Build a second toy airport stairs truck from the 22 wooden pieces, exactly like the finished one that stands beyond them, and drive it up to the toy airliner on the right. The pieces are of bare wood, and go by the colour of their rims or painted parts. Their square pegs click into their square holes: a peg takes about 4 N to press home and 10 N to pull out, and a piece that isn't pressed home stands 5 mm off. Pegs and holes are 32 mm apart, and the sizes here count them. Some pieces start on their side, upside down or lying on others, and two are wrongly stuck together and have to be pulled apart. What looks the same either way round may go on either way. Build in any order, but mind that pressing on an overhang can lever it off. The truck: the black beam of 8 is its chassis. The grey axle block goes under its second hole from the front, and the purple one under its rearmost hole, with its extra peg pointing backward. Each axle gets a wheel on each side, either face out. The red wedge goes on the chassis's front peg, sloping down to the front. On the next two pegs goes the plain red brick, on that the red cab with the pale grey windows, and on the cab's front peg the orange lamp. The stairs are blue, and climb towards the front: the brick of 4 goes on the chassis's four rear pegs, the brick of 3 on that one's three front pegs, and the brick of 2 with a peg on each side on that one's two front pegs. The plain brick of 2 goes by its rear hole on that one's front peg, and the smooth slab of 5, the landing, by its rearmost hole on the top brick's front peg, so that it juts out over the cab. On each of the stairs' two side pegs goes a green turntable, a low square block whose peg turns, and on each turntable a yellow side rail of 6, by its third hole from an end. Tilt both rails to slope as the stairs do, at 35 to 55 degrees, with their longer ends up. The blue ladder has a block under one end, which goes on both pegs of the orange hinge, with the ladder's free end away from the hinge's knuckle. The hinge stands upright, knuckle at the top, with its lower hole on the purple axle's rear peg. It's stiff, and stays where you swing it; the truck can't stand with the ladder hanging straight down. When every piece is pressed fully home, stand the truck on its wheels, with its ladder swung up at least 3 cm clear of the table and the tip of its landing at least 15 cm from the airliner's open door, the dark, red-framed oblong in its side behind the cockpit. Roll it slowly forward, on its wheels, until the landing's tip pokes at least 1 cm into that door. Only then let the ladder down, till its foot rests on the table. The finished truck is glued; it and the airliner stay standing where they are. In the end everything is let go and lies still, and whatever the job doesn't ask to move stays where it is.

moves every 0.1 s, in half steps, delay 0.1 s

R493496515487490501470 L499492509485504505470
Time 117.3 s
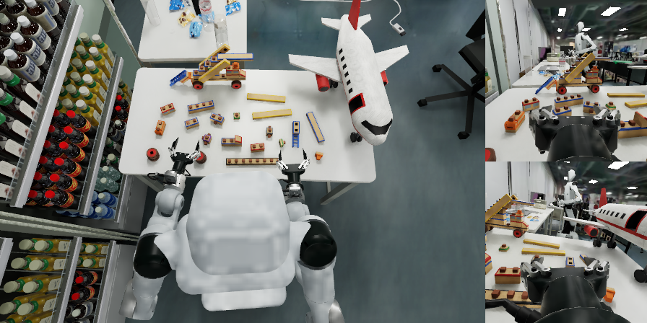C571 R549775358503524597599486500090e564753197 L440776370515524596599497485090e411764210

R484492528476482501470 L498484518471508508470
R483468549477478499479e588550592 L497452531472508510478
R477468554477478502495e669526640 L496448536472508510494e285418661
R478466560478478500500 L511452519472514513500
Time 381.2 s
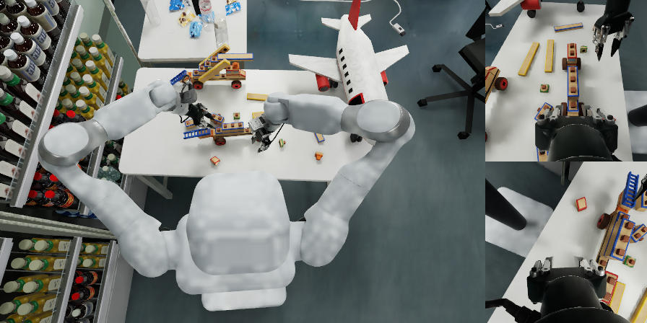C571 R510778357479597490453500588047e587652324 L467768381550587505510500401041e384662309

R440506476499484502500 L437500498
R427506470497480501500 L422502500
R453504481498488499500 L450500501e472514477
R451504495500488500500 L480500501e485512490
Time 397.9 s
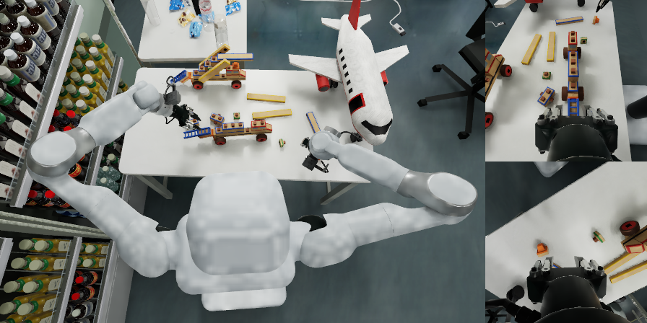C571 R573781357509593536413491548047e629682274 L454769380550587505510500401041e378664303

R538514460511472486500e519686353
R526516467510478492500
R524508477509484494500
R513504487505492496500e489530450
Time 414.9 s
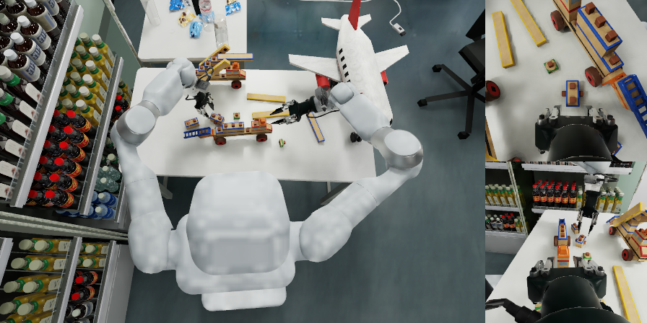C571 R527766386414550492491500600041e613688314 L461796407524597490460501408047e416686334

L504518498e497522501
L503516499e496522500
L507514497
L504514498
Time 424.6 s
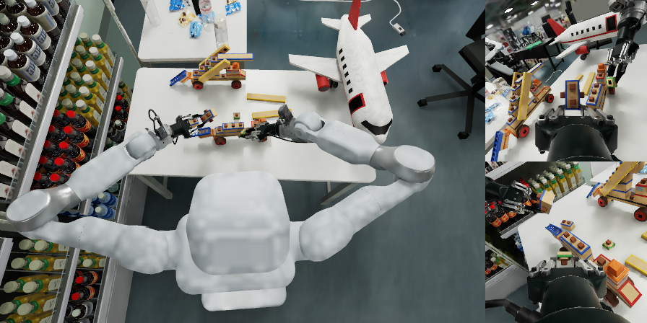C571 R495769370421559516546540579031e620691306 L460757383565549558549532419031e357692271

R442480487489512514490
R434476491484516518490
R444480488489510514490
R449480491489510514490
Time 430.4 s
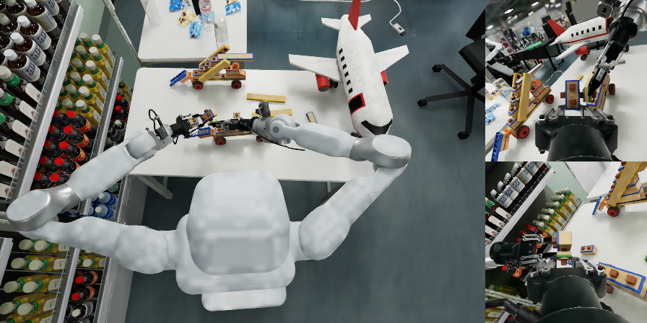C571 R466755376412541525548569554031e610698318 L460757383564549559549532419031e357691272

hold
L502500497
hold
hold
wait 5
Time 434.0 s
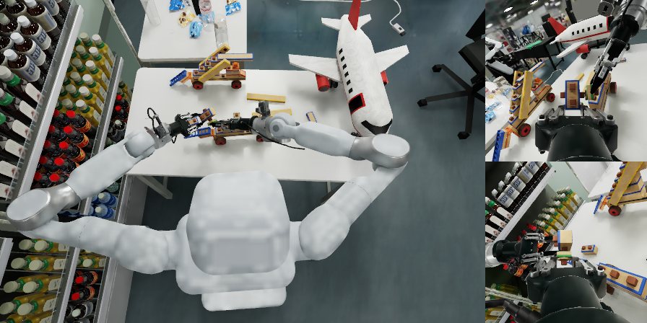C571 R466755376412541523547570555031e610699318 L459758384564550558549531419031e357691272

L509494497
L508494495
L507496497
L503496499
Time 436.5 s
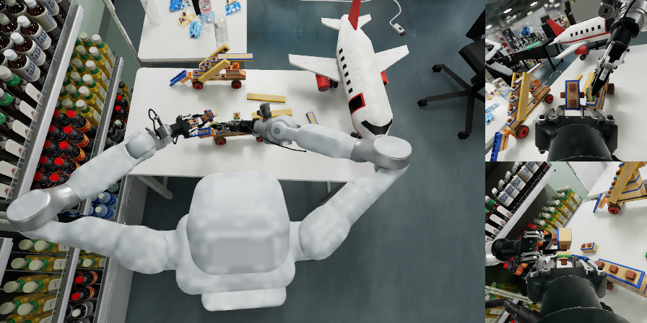C571 R468756375412542524548569554031e611699317 L460757383565549558549531418031e357691272

R491492506
R492494509
R494494513
R496494509
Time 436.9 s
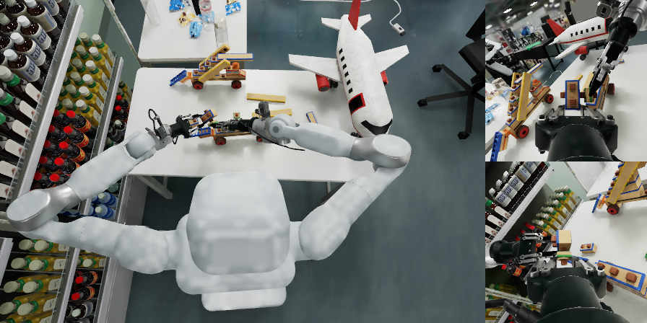C571 R467756376413542524548569554031e610698318 L460757383565549558549532418031e357691272

R498494506
R498494506
R498496506
R498498503
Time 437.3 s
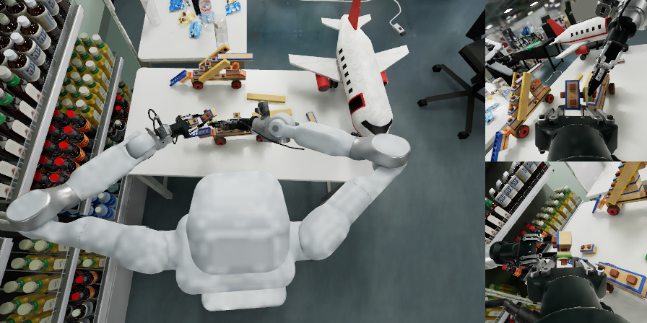C571 R466755376413542524548569554031e609698319 L460757383565549558549532419031e357691272

hold
hold
R497496508502500501490 L502502497
R494494513 L505502496
R496492514504492500490 L506504494
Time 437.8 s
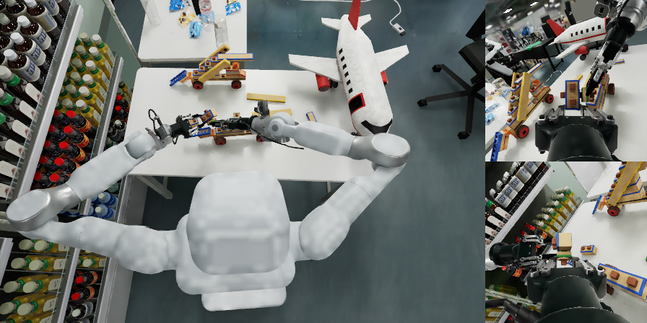C571 R466755377412542524548569554031e609698319 L460757383565549558549532419031e357691272

R497490515506484499490 L509506489497502501490
R496492514510498506490 L510506488
R497492512515516514490 L509504489
R500494504499522509490 L512508484
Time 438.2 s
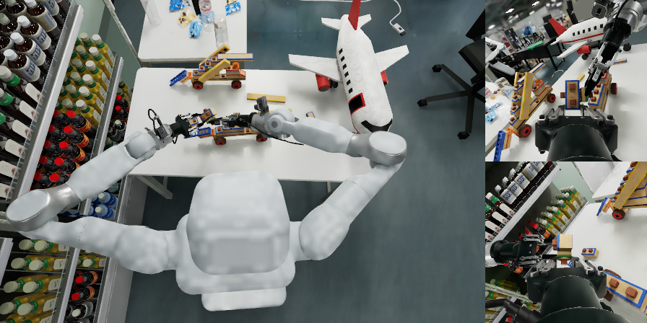C571 R465755379411537525545567559031e608698320 L459757384564549559550533420031e357691272

R501494503484520499490 L512508484
R501490506484504492490 L513504487
R503490507487486487490 L513504487
R500488512502490497490 L510502492
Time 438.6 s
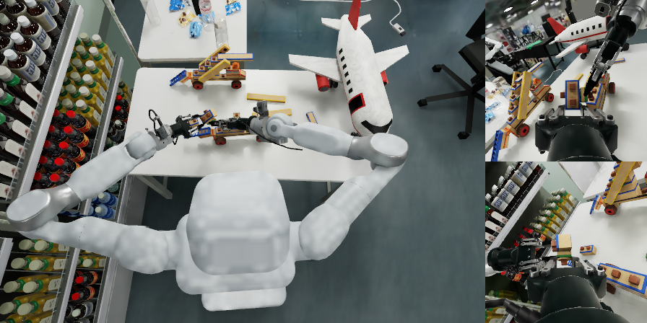C571 R465755377413544524550571550031e609699319 L460758382564550558549532419031e357691272

R497488515516500508490e505520492 L510502492
R500494504511502509490e510524488 L507502493
R504498498 L504500498
R504500493 L501498503499500497490
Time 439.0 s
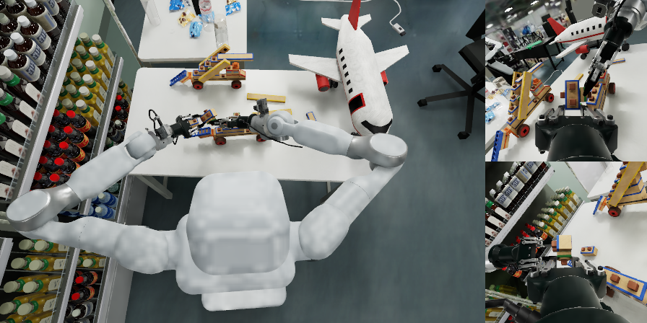C571 R465755378412541523547570554031e609700319 L460758382565550558549531418031e357691272

R505500492 L497494508
R504504491 L494494510
R501504491 L491496511
R500502493 L491496511
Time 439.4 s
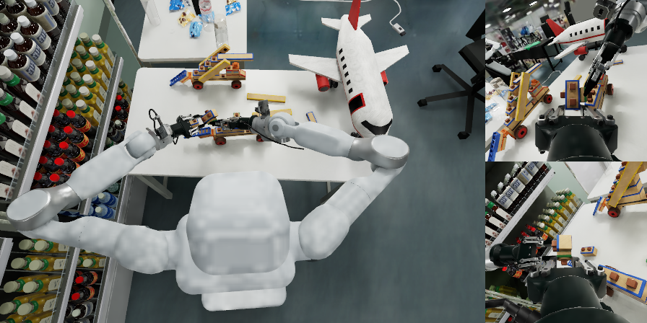C571 R466755377412540525547569554031e610701318 L461757382566550557548530418031e357691272

R500502493 L491496511
R500504493 L491496511
R500504493 L491496511
R500502493 L491496511
R500502493 L491496511
R499504494 L490496508
R499504494 L489496510
R499504494 L489496510
R499504494 L489496510
R499504494 L489496510
R499504494 L490496508
R499502497 L495498504
R500500500 L500500500500500500490
R500502500500500500514
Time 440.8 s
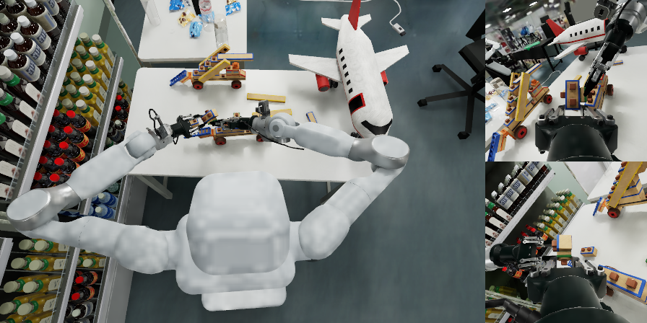C571 R466755377412540525547569555031e610701318 L461757382566549557548530418031e357691272

R500502500500500500512
R500502500500500500510
L504498498
L504498498
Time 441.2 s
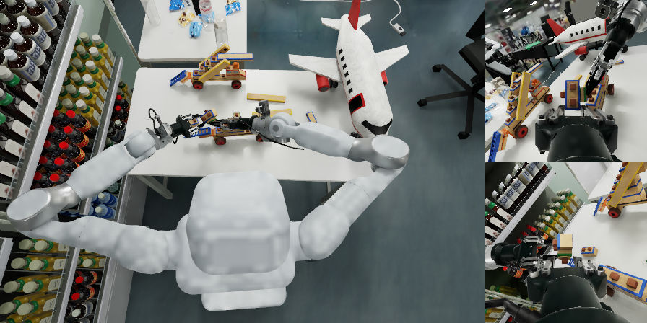C571 R466755377412540525547569555041e610701318 L461757383566550557549530418031e357691272

L504498498
hold
R513496499
R523490494
R543478489
R554470482
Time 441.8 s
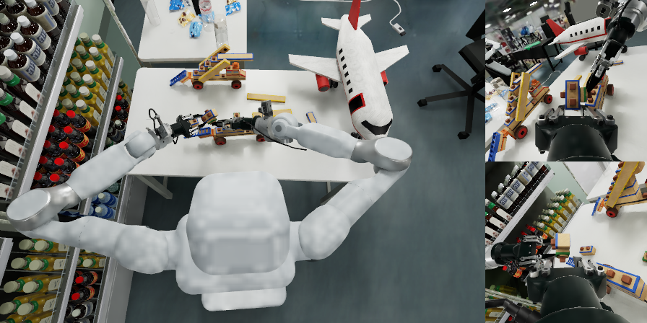C571 R471753376412540524547570554041e613700315 L461757382566549557548530418031e357691272

R537478490 L499502497511508509490
R510490495 L496504495522516521490
R498496496 L495506492525518523490
R498496499 L495504492524518522490
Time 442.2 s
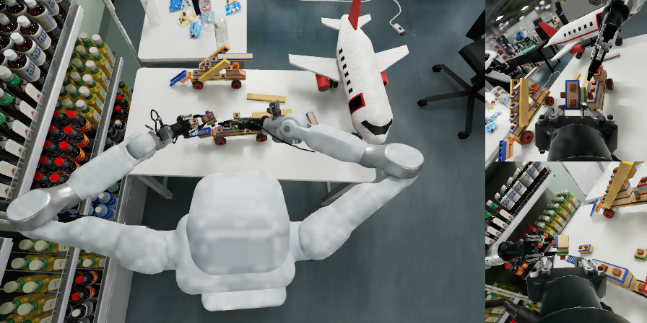C571 R476751375412540525547569554041e616698310 L461757382565550557539543419031e357691272

R498496499 L495506490524518522490
R498496499 L495506490525518523490
L495508490525518523490
L495506490524518522490
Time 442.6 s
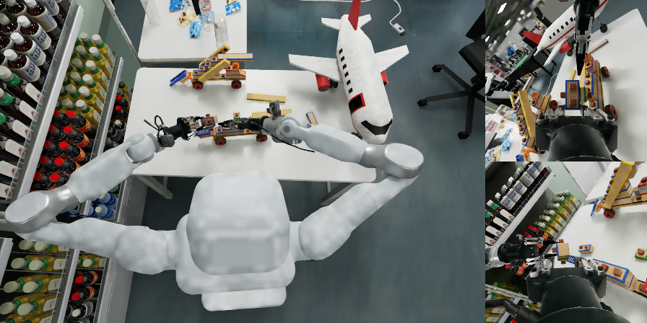C571 R475751375412540525547569555041e616698310 L460758380564550558516565426031e356691270

L492506490524518522490
L493506488525520523490
R504506517509494494506 L493506488525518523490
R508512531516486486506 L495506490523518524490
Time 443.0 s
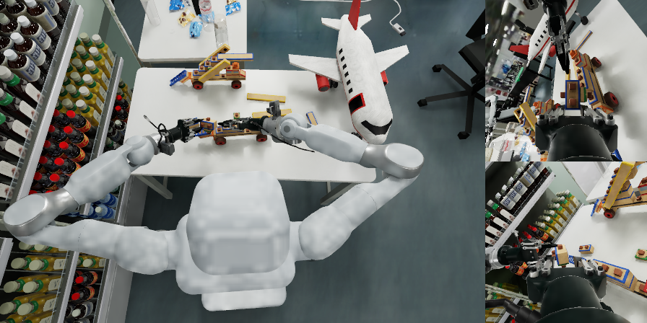C571 R476751375412541524547567557043e615698312 L458759378563551559494579439031e356691268

R500526552521482482505 L495506490523518524490
R488536563521480482500 L495506490524518522490e496512483
R489528543512488489500 L497504491513512513490e497512486
R507532545514490490500 L495504492513512513490
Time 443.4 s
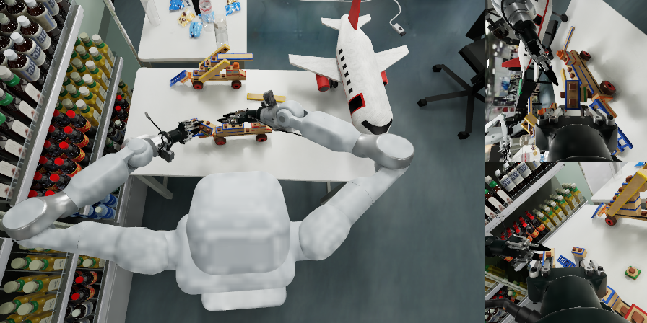C571 R474755383414547519545555570047e610697318 L457760377562551559476584452031e355692266

R515544547519482486500 L495504492520516520490
R512534541512488489500 L497506493513510513490
R523532538512488489500 L500504496
R535542539519480486500
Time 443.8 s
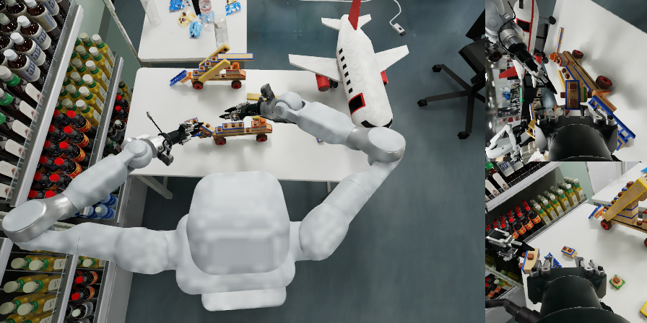C571 R476762390416552515541544580047e605696323 L457761376562552559464586462031e355692264

R528534537512488489500
R532532535511488490500e480486516
R539538532518480487500e478486519
R537532531514488490500
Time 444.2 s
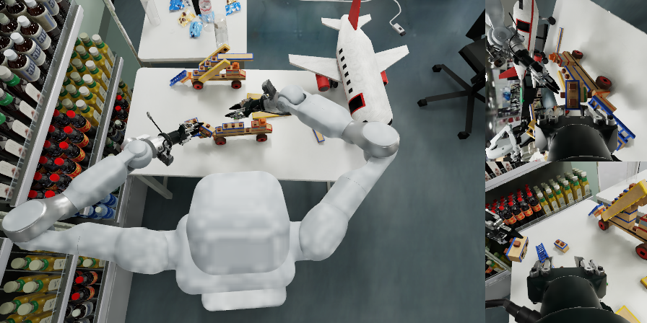C571 R482768396418557510533532589047e602695326 L457761376562552559464586462031e355692264

R537530528513486491500
R544538528516478489500
R537532528511486490500
R537530528511486490500
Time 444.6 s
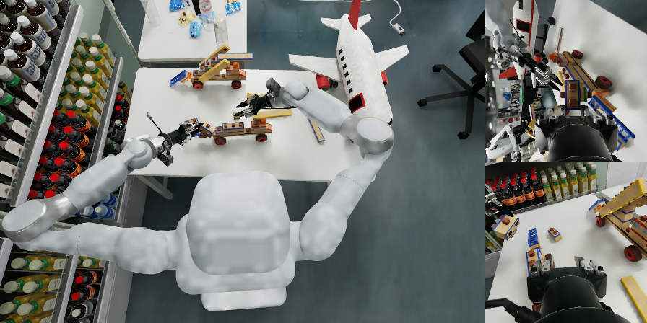C571 R490775401421562506523520595047e598694329 L457761376562552559464586462031e355692264

R541538529516476489500
R537532528513486491500
R533534526510488492500
R529536518510482492500
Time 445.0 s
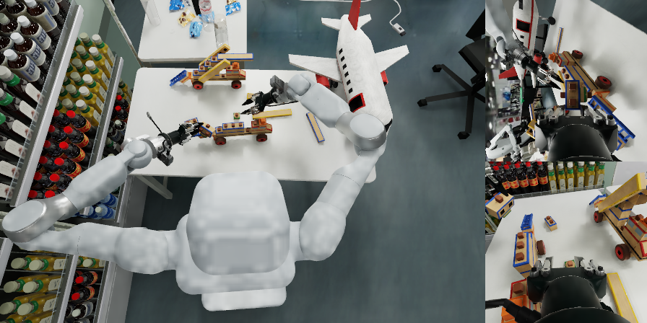C571 R497781406425566501510509599047e593695332 L457761376562552559464586462031e355692264

R531538522510484492500
R522526517506492494500e488518507
R506524509505494496500
R492522505504494498500
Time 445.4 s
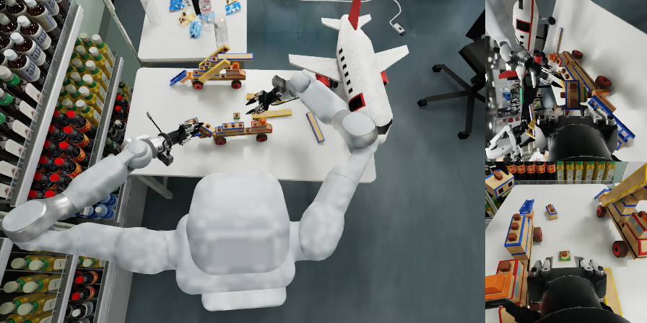C571 R501786409428569499502503600047e589698335 L457761376562552559464586462031e355692264

R490524501504494498500
R494522501502494497500
R499522502
R496518502501496498500
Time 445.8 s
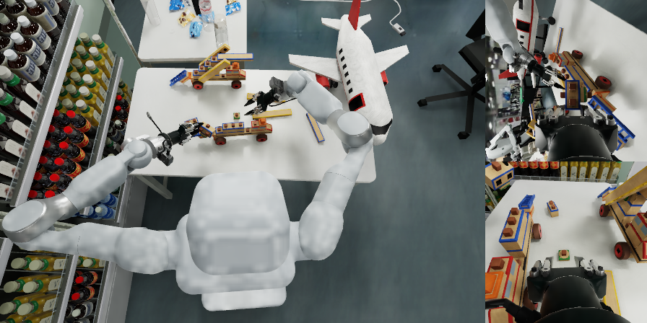C571 R499789409428570498499502600047e587699336 L457761376562552559464586462031e355692264

R497520501504496498500
R496520502504496498500
R498514499
R499508497
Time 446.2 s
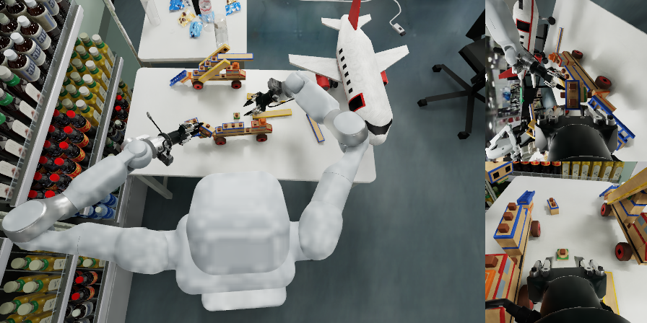C571 R498792410429570498496499600047e585701337 L457761376562552559464586462031e355692264

R501506498
R501506498
R501506498
R501506498
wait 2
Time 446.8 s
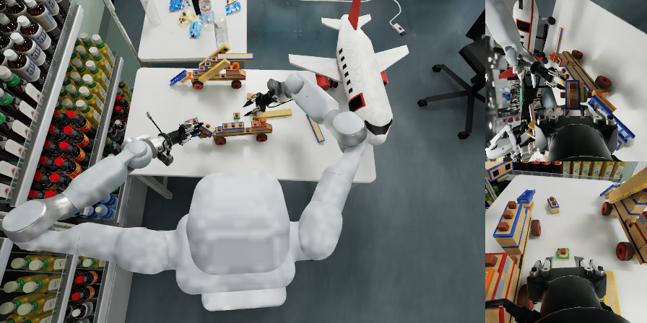C571 R498792410429571497496500600047e584701337 L457761376562552559464586462031e355692264

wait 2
R487514499
R475526498
R479522496
R484518499
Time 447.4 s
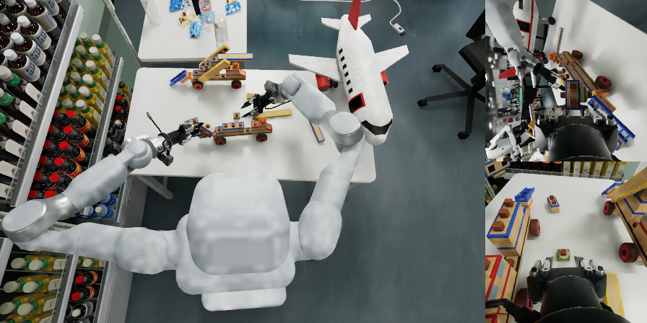C571 R495796409429571497495500600047e582703338 L457761376562552559464586462031e355692264

R484518502
R481518497
R484514499
R489512502
